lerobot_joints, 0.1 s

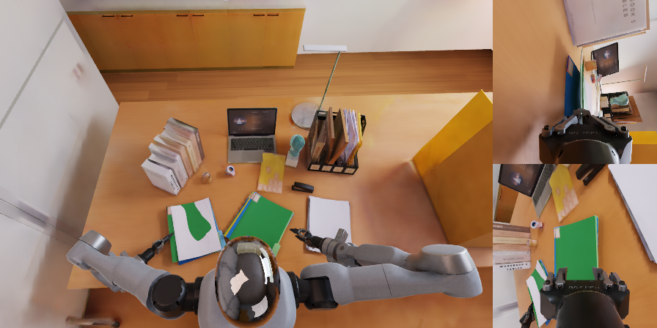R joints -69 -27 -29 135 144 3 -19, 275 -246 153, 53 53 -66, -38 -55 -75, 51. L joints 172 26 -34 -82 -165 -11 84, 337 362 36, 73 -64 -25, 6 -30 95, 3. Camera -83 11 1361, 53 -4 -85, -6 -100 1
{"right_j1.pos": -69.4, "right_j2.pos": -26.9, "right_j3.pos": -28.6, "right_j4.pos": 135.2, "right_j5.pos": 144.2, "right_j6.pos": 3.0, "right_j7.pos": -19.2, "right_grip.pos": 50, "left_j1.pos": 171.5, "left_j2.pos": 25.5, "left_j3.pos": -34.3, "left_j4.pos": -82.4, "left_j5.pos": -165.4, "left_j6.pos": -10.8, "left_j7.pos": 83.7, "left_grip.pos": 3}

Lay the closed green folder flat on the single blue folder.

{"right_j1.pos": -69.4, "right_j2.pos": -26.9, "right_j3.pos": -28.6, "right_j4.pos": 135.2, "right_j5.pos": 144.2, "right_j6.pos": 3.0, "right_j7.pos": -19.2, "right_grip.pos": 50, "left_j1.pos": 171.6, "left_j2.pos": 26.1, "left_j3.pos": -33.7, "left_j4.pos": -82.4, "left_j5.pos": -166.2, "left_j6.pos": -11.3, "left_j7.pos": 83.7, "left_grip.pos": 14}
